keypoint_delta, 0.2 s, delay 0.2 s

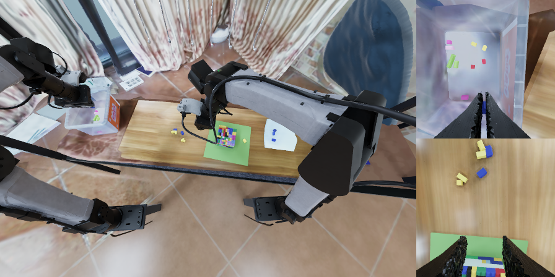R -22 454 263, -30 95 5, 13 -1 99, 39. L -474 438 342, -10 95 29, 98 4 20, 6. Camera 555, 1 92 40, 100 -2 0

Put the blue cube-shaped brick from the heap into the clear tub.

R461523515518498465478502473 L455486515493492523502494521
